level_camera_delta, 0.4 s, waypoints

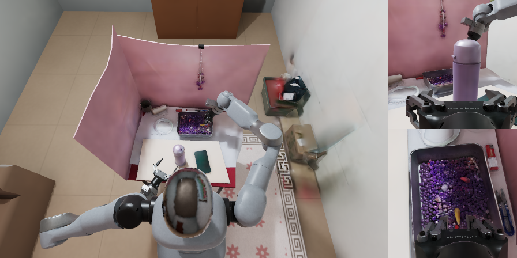R 69 1217 705, -38 92 7, 13 -2 99, 34. L -139 1154 389, 49 16 86, 87 -1 -49, 101. Camera 1294, 0 88 47, 100 0 0

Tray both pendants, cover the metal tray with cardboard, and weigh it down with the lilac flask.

R504485501500500499501 L520493495502500500501
